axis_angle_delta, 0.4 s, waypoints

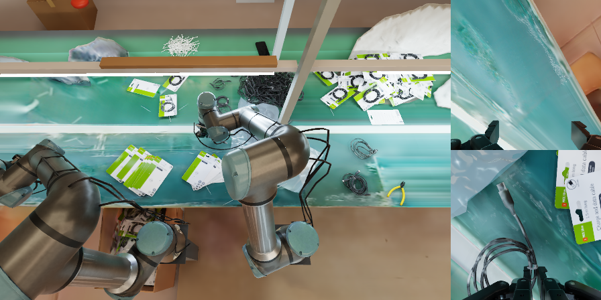R 522 109 60, 9 8 -99, -71 71 0, 12. L 239 848 242, 29 41 -86, -82 57 0, 88. Camera -97 -4 1089, 46 2 -89, 1 -100 -1

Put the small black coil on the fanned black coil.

right position: 0.1 0.1 4.0; rotation: 0.36 -0.93 0.13 0.3; gripper: 0.0
left position: 0.0 0.0 0.0
